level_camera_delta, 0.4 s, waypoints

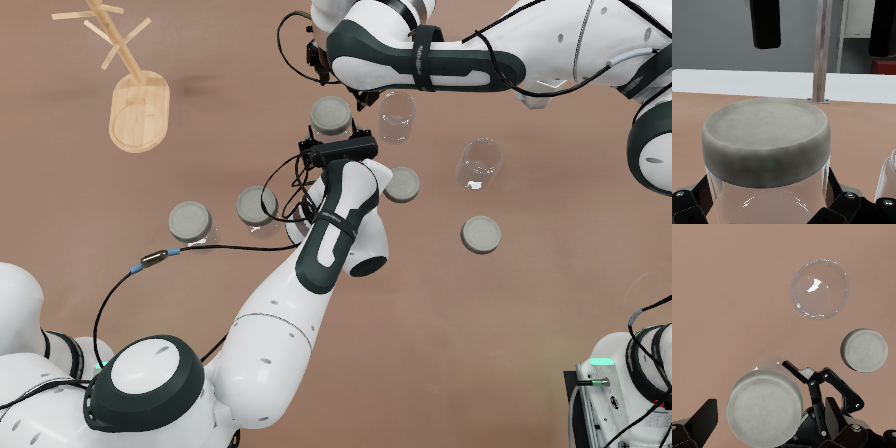R 1 837 582, 3 100 1, 76 -2 -65, 89. L -25 935 578, -18 25 95, 98 0 19, 85. Camera 1042, -1 93 36, 100 1 0

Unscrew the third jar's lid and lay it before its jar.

R492554505500500505500 L499501498500500500460
